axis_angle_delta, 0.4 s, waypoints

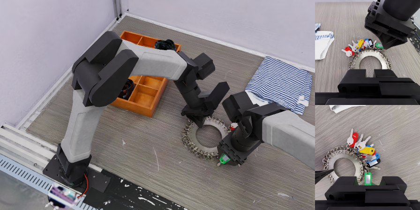R 212 -80 40, 19 0 -98, -45 -89 -9, 18. L 306 23 25, -19 -66 -73, -98 21 7, 0. Camera -126 -3 719, 53 22 -82, 40 -92 1

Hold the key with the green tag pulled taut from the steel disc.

right position: -0.8 -0.7 -0.2; rotation: 0.35 0.86 0.37 0.9; gripper: 0.0
left position: -0.2 -0.5 1.5; rotation: -0.97 -0.20 -0.15 4.8
